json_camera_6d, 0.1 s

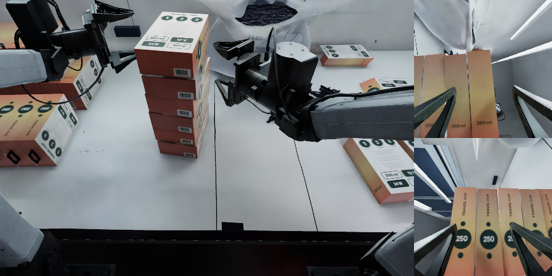R 31 -171 535, -64 -55 53, 6 65 76, 93. L -173 -239 532, 93 -27 24, 2 -61 -79, 93. Camera 550, -1 -66 -75
{"right": {"position": [0.031, -0.171, 0.535], "rotation": [0.764, -0.518, 0.385, 0.061, 0.652, 0.756], "gripper": 0.093}, "left": {"position": [-0.173, -0.239, 0.532], "rotation": [-0.360, -0.741, 0.566, 0.021, -0.613, -0.790], "gripper": 0.093}}

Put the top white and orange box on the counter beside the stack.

{"right": {"position": [0.021, -0.170, 0.543], "rotation": [0.750, -0.507, 0.425, 0.026, 0.665, 0.747], "gripper": 0.092}, "left": {"position": [-0.165, -0.232, 0.529], "rotation": [-0.407, -0.684, 0.605, -0.008, -0.659, -0.752], "gripper": 0.092}}
